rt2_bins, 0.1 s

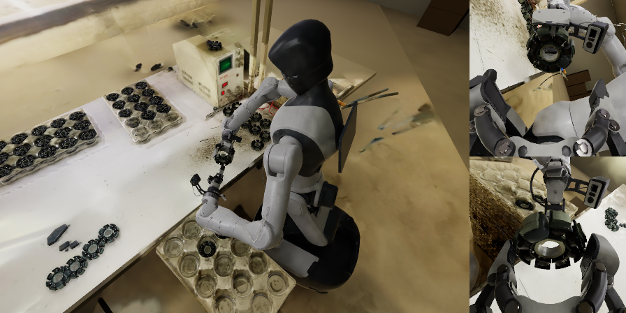R 330 169 174, -35 93 -9, 84 35 41, 91. L 306 245 175, 33 -94 -5, -37 -17 91, 108. Camera -111 800 1182, 31 -53 -79, -87 -50 0

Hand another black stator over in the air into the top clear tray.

0 126 138 130 133 130 128 150 132 118 129 127 128 129 35
